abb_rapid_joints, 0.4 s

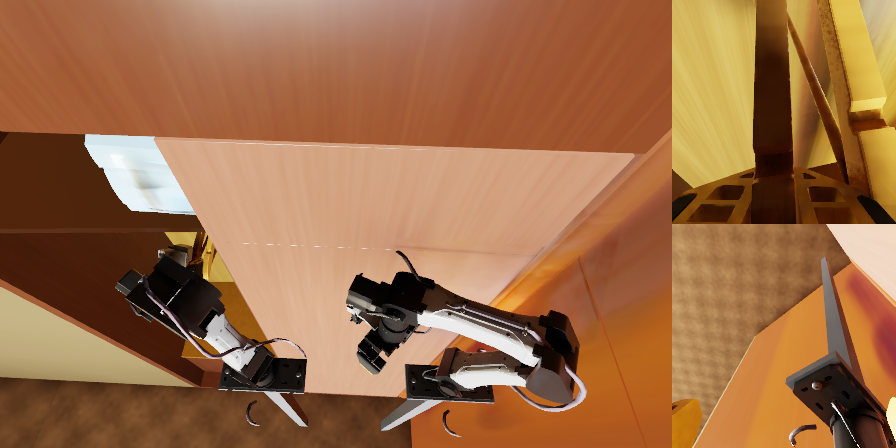R joints 66 69 57 -79 -8 16, 47 -61 147, -15 4 -99, 76 -64 -14, 94. L joints 63 103 41 2 63 54, 277 452 73, 90 -19 -40, -20 -98 3, 12. Camera -171 42 985, 54 2 -84, 5 -100 0
T_ROB_R: MoveAbsJ [65.8,69.2,57.1,-79.4,-8.5,15.8], vmax, fine, tool0;
T_ROB_R: g_MoveTo 94.0;
T_ROB_L: MoveAbsJ [62.9,102.6,41.0,1.8,63.0,54.3], vmax, fine, tool0;
T_ROB_L: g_MoveTo 12.1;

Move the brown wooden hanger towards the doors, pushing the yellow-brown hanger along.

T_ROB_L: MoveAbsJ [56.5,96.7,37.6,-2.9,64.3,61.9], vmax, fine, tool0;
T_ROB_L: g_MoveTo 6.8;
